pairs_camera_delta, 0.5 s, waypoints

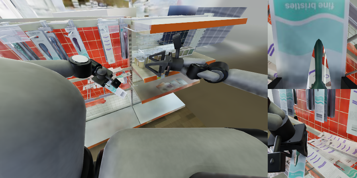R 74 -129 373, -95 -20 24, 31 -67 68, 89. L -185 -40 518, -15 39 91, -49 77 -41, 46. Base. Camera 1222, 0 -69 -72

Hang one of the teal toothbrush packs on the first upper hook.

R: position x=+0 y=+1 z=-8 rotation rx=+1.4 ry=-4.5 rz=+2.2 | L: position x=-47 y=+11 z=-26 rotation rx=+3.2 ry=-2.5 rz=+6.5 grip=-4
